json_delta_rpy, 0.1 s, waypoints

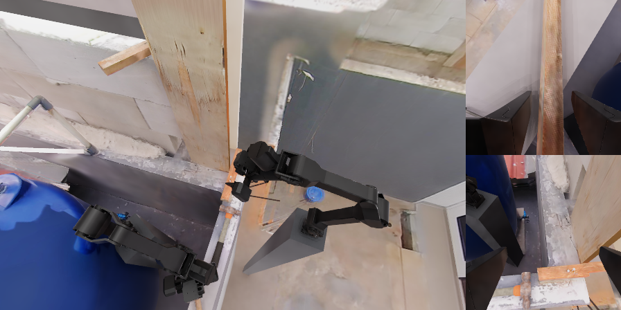R 143 -56 287, 31 69 -65, 92 -40 1, 86. L -195 99 16, -44 -10 -89, -22 97 0, 36. Camera -176 -35 975, 49 -3 -87, -5 -100 1

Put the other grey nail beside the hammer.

{"right": {"position": {"x": 0.0, "y": 0.0, "z": 0.1}}, "left": {"position": {"x": -0.2, "y": 0.3, "z": -0.2}, "rotation": {"roll": -0.1, "pitch": 0.0, "yaw": -0.1}, "grip": 0.43}}
